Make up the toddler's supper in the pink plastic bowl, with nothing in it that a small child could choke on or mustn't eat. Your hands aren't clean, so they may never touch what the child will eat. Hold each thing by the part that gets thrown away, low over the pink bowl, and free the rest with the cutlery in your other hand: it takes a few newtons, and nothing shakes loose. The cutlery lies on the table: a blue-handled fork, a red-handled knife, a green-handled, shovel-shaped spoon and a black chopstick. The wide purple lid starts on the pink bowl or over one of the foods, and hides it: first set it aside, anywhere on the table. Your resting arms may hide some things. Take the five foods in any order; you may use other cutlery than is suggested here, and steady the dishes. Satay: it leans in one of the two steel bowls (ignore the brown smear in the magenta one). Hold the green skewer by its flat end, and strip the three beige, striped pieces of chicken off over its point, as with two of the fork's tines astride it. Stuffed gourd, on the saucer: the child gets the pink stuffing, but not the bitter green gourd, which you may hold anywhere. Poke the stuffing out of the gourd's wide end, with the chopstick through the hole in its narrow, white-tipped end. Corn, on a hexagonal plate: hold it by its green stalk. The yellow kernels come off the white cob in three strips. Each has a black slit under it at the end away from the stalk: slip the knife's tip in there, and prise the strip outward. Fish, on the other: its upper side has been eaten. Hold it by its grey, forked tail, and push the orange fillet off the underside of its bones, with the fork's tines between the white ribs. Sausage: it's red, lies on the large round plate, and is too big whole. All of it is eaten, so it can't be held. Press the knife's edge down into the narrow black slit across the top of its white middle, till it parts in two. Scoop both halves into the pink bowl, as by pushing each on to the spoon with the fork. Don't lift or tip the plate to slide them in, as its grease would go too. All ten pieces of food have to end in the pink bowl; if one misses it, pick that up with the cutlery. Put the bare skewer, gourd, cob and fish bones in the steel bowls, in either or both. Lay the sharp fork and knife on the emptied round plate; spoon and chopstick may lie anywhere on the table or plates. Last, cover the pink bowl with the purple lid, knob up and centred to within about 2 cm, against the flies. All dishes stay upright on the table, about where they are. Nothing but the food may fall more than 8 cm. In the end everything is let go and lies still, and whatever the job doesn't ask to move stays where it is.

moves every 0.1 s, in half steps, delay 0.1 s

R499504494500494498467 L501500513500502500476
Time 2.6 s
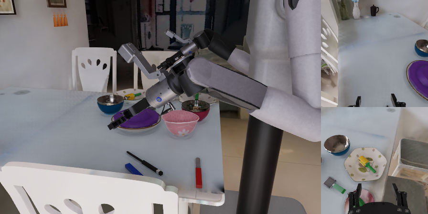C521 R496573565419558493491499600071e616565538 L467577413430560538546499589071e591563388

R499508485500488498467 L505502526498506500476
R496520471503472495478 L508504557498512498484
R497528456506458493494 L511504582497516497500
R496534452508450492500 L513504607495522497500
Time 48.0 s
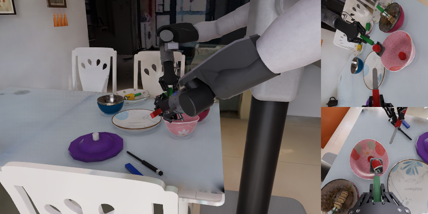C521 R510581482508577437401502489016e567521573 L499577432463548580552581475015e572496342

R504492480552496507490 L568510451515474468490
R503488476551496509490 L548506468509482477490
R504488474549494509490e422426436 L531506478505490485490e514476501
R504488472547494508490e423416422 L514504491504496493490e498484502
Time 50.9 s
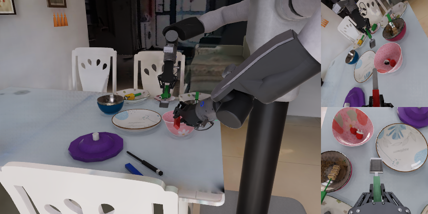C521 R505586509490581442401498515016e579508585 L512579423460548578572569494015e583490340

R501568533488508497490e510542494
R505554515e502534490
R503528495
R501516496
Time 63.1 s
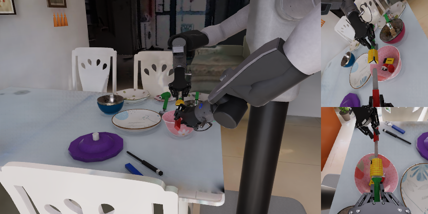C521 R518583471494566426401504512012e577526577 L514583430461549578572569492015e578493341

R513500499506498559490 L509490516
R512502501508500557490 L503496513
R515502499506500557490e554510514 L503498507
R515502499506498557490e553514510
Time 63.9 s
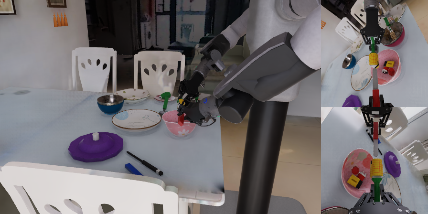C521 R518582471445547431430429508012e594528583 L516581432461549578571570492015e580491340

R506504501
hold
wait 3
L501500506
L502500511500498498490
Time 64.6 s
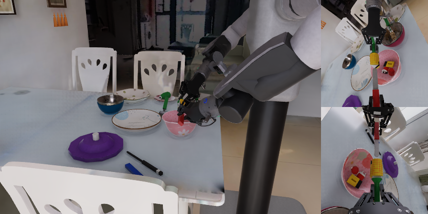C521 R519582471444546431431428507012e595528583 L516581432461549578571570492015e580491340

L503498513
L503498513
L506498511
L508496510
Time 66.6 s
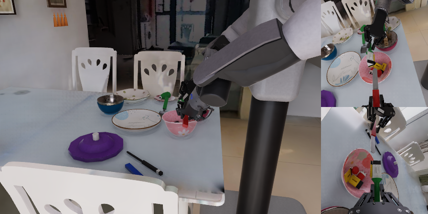C521 R519582471444546431431428507012e595528583 L518581430489565575596527491015e579492341

L478504499494500452490
L478504499494500452490
L482506500494502454490
L481504502495500458490
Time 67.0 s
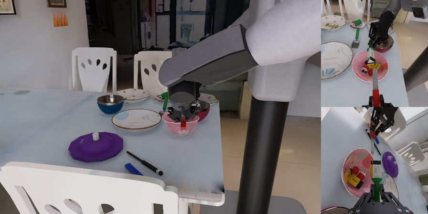C521 R519582471444546431431428507012e595528583 L517583429512568572599492490015e568498343

L485502511497500475490
L490500518500500492490
L497496514
L497496503
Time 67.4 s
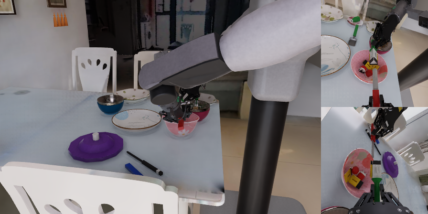C521 R519582471444546431431428507012e595528583 L515584432527565571595472490015e559502346

L496496501
L496496501
L496496501
L496496501
L496496501
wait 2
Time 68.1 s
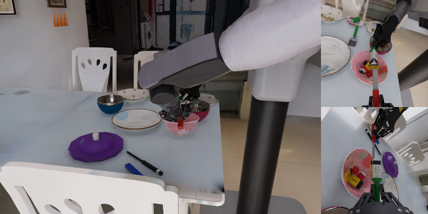C521 R519582471444546431431428507012e595528583 L515583432526565571596472490015e559502346

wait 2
L499500506
L499500514
L500500516
L503500515
L504504511
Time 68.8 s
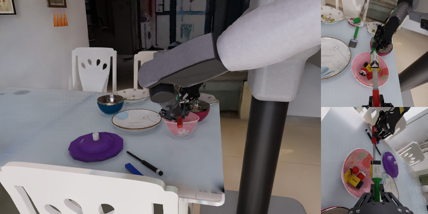C521 R519582471444546431431428507012e595528583 L515584434526565571596472490015e558503347

L504506509
L504508511
L507506514
L508512508
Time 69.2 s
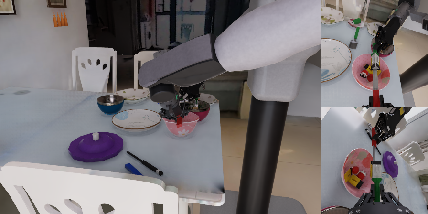C521 R519582471444546431431428507012e595528583 L514584437526565571596473490015e557503347

L510518502
L507518487
L506514475
L501508466
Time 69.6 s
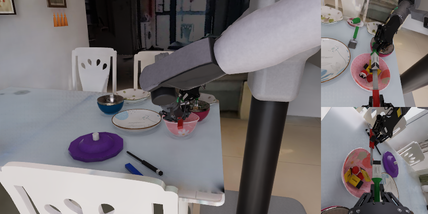C521 R519582471444546431431428507012e595528583 L515586437526565571596473490015e557504347

L499506459
L500504471
L503504488
L505504497
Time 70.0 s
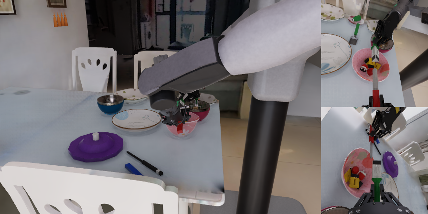C521 R519582471444546431431428507012e595528583 L514587431526565571596473490015e558503347

L505504497
L505504497
L505502497
L505502497
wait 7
L490494510500500502490
L482488519501498504490
L453484545500496508490
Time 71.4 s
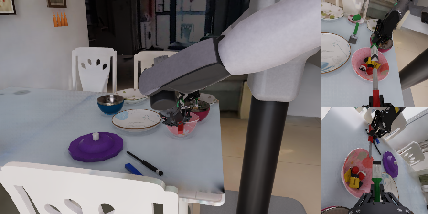C521 R519582471444546431431428507012e595528583 L514587431526566571596473491015e557503347

L433484565499494512490
R490500506498506498490 L421488579501494515490
R481500510499510494490 L419496579501492515490
R458498526499520485490 L421510579501492513490
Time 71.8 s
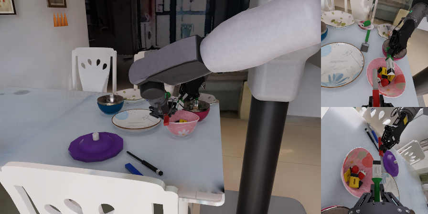C521 R519582471443546432431428508012e595528583 L504585442519567571598479494015e551506350

R441496534496528479490 L421520579501492513490
R418492548497538475490 L419530583499492514490
R406490553496542471490 L416534586499492514490e448554569
R400486554496544471490 L418536586499492512490e453556576
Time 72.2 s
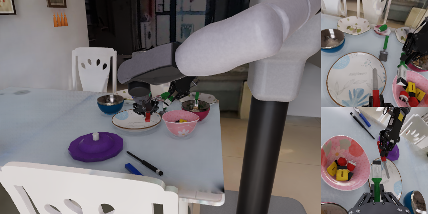C521 R506583480439557445422444528012e591530581 L485590459506569572600490501015e538513362

R400486556497546469490e455534464 L418536586502490511490
R401484552497546469490e446536456 L439538564500494510490
R401484552495546468490 L455538545500496508490
R401486552495544468490 L477540522
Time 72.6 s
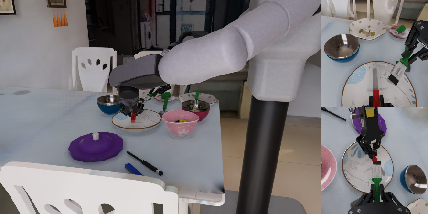C521 R487583493440572465424464555012e581535574 L471598474497569572600498506015e530521376

R396484553495546468490 L494538509
R401484550494544470490 L500528502
R406484547494544470490 L498516502
R422492540495536474490 L497506503500500500516
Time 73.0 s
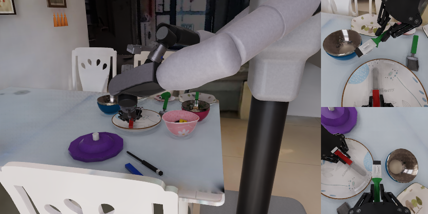C521 R469582503451585479439484578012e566535563 L469604475496569572600499507015e529525380

R428496548503532478490e421412477 L498504502500500500516
R425508551504532480490 L500502502500500500513
R429530544501532478490
R446542531498526481490
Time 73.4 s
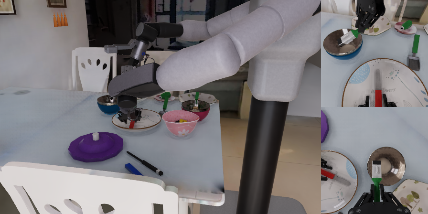C521 R455585512463592488458494590012e551522556 L469605475496569572600499507030e529525381

R460542522499520485490
R479540512502510492490e474478460
R491534504e488488481
R499522506
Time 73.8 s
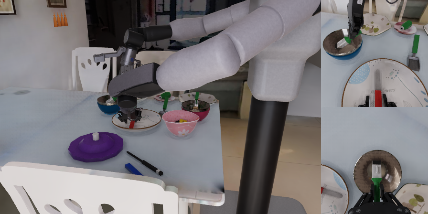C521 R449593515470595491468499595012e544518545 L469605475496569572600499507030e529525381

R502514502
R500508500500500500514
R500506498500500500512
R500502500500500500509
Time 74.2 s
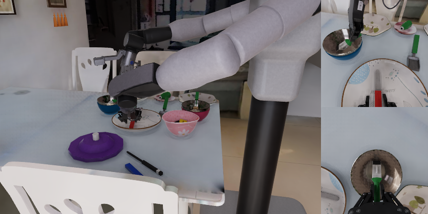C521 R448596516469595492468498595017e544518544 L469605476496569572600499507030e529525381

Re498488502
Re498488502
R498498508
R499500506
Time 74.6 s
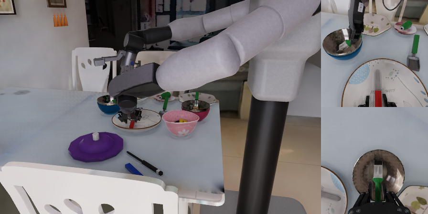C521 R449596515470595491468498595022e543517544 L469605476496569572600499507030e529525381

hold
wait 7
R500482500 L500484500
R500466500 L500466500
R505444497500496502513 L499452487498498500506
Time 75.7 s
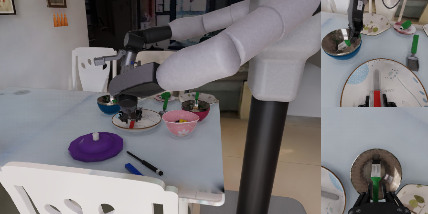C521 R449596516470595492468497595022e543517545 L469605476496570572600498507030e529525381

R511432496498494502513 L499448475494494499506
R540448496498486502509 L505464438482488496500
R566470496498478502500e538476580 L510478408475484492500
R603490498498468502500e558472599 L513488382470480489500
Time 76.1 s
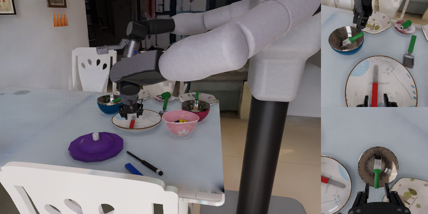C521 R454584515470595489461499592035e547513554 L471597466495577564599496513035e531519373

R621496508502460502500 L518494373464478488500
R635498503498456502500 L518498369463476490500e537478453
R635496501498458502500 L518500369463478490500e536486459
R636496503498458502500 L522504370464476488500
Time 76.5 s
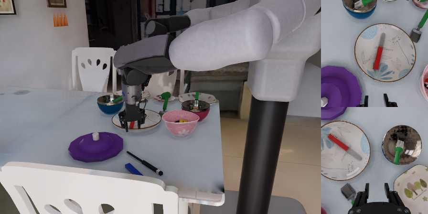C521 R479583514473594479437499578035e561507573 L475597440494591540595493531035e537512362

R635496501498458502500 L522504372464476488500
R637496501498458502500 L520502369464478488500
R635494499498458502500 L520502369464478488500
R635496501498460500500 L517502383468478489500
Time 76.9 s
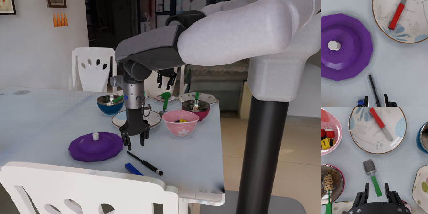C521 R506583514480593470416499554035e578501585 L480599412499599513588495548035e542508357

R635496499498460502500 L515502395472480490500
R623496498498464502500 L510500426479486493500
R613498498496466499500 L504500454486492497500
R576500498498478500500 L500498482
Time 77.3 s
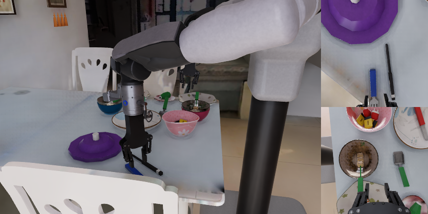C521 R529582514487593464405499531035e594498591 L483600394504600495581499558035e543506356

R547504500498488500500 L499498494
R521502498498494500500
R508502500
hold
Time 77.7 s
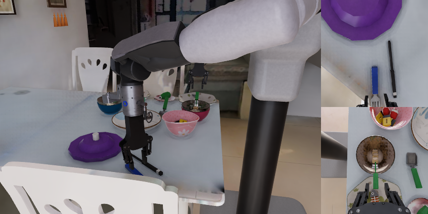C521 R540582514492592462402499520035e601497592 L483600392505600493581500559035e543506356

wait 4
R501512496500498500500 L500512500
R500526492 L500526498
R500540490 L503540497
R500546490502498500500 L504546499
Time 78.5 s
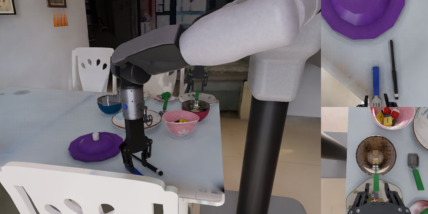C521 R540586513491592462402499520035e600498592 L483603391505600493580501560035e543507356

R501534494 L504536501
R503520495 L504522501
R498510498 L500510502
R498506498 L500506502e493490505
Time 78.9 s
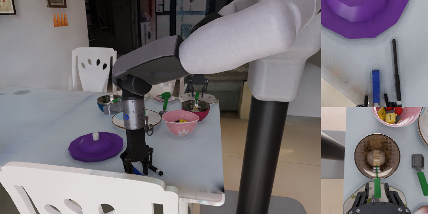C521 R540591512492592462402499519035e597499591 L484609391505600493580500560035e543509357

R498504500500500502464 L500504502500500500465e491488504
R498504500500500502464 L497502497500500500465
R500502500500500500477 L496502501500500500477
R500500500500500500487 L498502502500500500486
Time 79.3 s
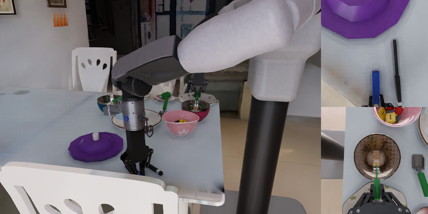C521 R540592512491592462402498519013e596500591 L484609391505600493580500560015e542508357

R500500500500500500487 L502502502500502500485
R500500500500500500487 L502502500500502500485
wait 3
R500484500 L502486502
R500466500 L502472502
R491436496498500502490 L502456511504502501490
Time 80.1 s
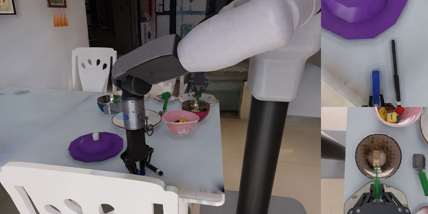C521 R541592512492592462402499519013e597500591 L484609391505600493581500559015e542507357

R486418491495500503490 L506448520510504502490
R471430471484500507490 L516448549521510507490
R461452453476500507490 L527450573533518509490
R457478445472502506490 L535446594541522511490
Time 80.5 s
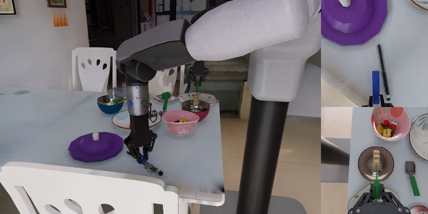C521 R539579508492590457402500518013e600497592 L486600396504600501583496556015e545504354

R456492437470500506490 L542444599545524510490
R456516429466500505490 L543444602547526510490
R450534419461500508490e448552485 L545446602545524510490
R454544418462500506490e445564478 L545446602545524510490
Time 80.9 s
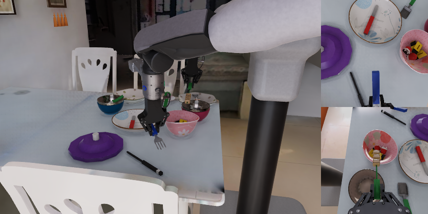C521 R528577493486575435402498519013e592501590 L495587420499593537593487535015e555501348

R457546417460500504490 L545446602545524510490
R468536440471500500490 L546446600545524510490
R479526463484500499490 L545446602545524510490
R488508481492500500490 L546448600545524510490
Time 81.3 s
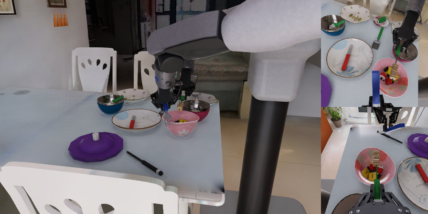C521 R521584479484557420402500519013e582511586 L504575442502575566598486513015e559500346

R495502493 L545448602547526510490
R496496499 L548450600545526510490
R496496499 L546452598541524507490
R496496499 L536462579534518505490e473540519
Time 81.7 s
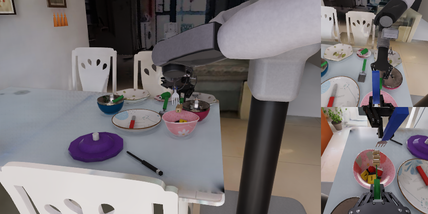C521 R520585478484556418402501519013e581513584 L513563463511550586599494491015e556503348

R496496499 L529474564528514504490e477540520
R496496499 L519500537520510502490
R496496499 L509524516510506502490
L502536500
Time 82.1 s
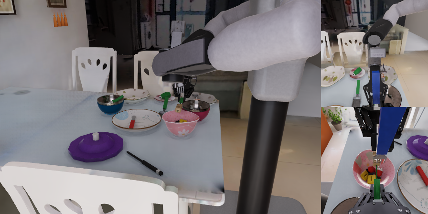C521 R520585478484555418402501520013e581513584 L518560474518535592598500481015e552510351

L501536494
L499522496
L498510500
hold
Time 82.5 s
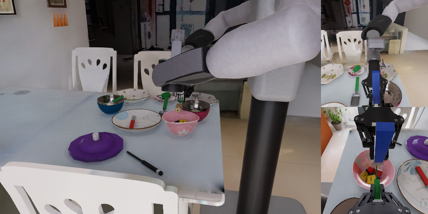C521 R520585478484555418402501520013e581513584 L518565473518534592598500480015e551511352

hold
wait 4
L500502498
L500506498500496500490
L500508498
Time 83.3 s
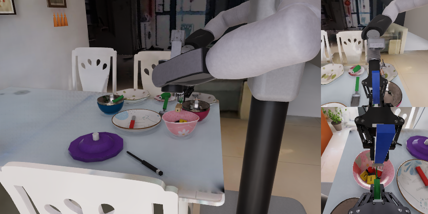C521 R519585478484555418402501520013e581513584 L517565473518534592598500481015e551512352

L505508497498498500490
L500508498
L501512496
L501516496
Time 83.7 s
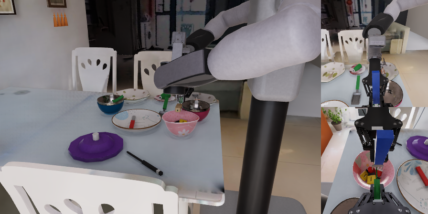C521 R519585478484555418402501520013e581513584 L518567473516534592598501482015e551512352

L501518496
L499518496
L499518496
R502500509 L501510496
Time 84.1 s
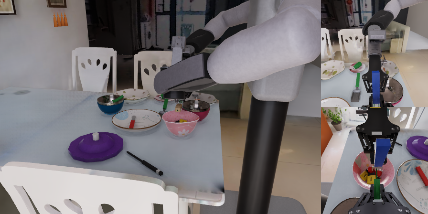C521 R519585478484555418402501520013e581513584 L517570472516535592598501483015e551513352

R504500517
R505502526
R504502528
R507502534
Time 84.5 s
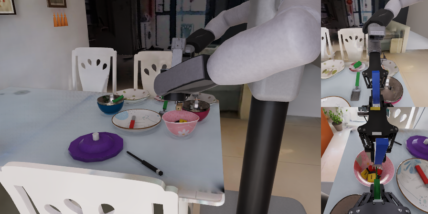C521 R520584481484555418402501519013e583512586 L518571472516535592598500483015e551513352

R507504542
R508506549
R509506551
R509506551
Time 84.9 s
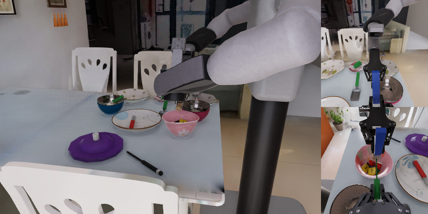C521 R522584488485554417402501519013e587510588 L518571472516535592598500482015e551513352

R509506551
R509506545
R508506541
R505504526
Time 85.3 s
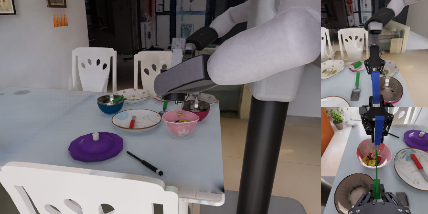C521 R523584496484555418402501519013e592508589 L518571472516535592598500482015e551513352

R501504513
R502502502
R502502502
R502504502
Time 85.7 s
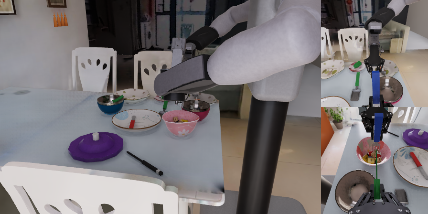C521 R523584499484555418402501519013e594507590 L518571472516535592598500482015e551513352

R503504503
R503504503
R503504503
R502502502
R502502502
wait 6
R505498505506496501490
R510494508510492500490
R519484518523484499490
R525476528533476499490
R524468530538470502490
